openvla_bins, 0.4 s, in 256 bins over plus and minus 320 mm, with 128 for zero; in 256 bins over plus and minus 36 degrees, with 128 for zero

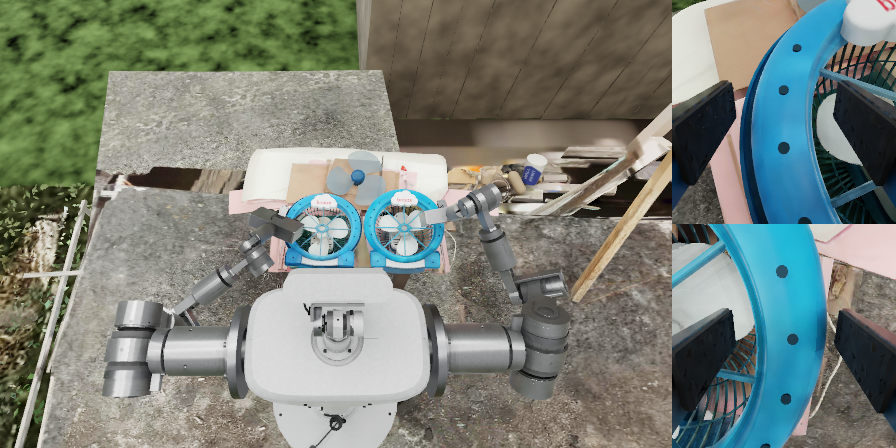R 357 -18 1429, -1 9 100, 98 -18 2, 59. L -155 -40 1456, 32 -32 89, 91 37 -19, 57. Camera 1410, 1 -46 -89

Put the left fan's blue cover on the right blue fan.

131 118 115 128 128 128 156 126 118 115 128 128 128 154
